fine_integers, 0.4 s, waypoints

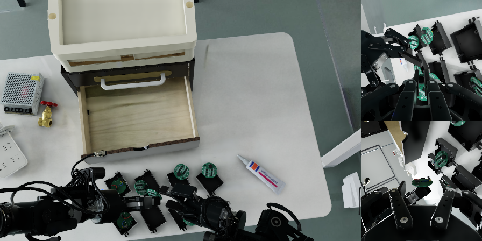R 304 -3 122, 41 82 -39, -48 -17 -86, 61. L 296 28 118, 6 -78 -62, 12 62 -77, 11. Camera 193 -29 1048, 32 -3 -95, -10 -100 0
30361,-276,12241,-18103,7872,-642,6139,29598,2848,11798,1229,27317,-13092,1071

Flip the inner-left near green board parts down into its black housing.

31033,1096,11512,-18096,7868,-638,6234,29598,2848,11798,1231,27314,-13096,344
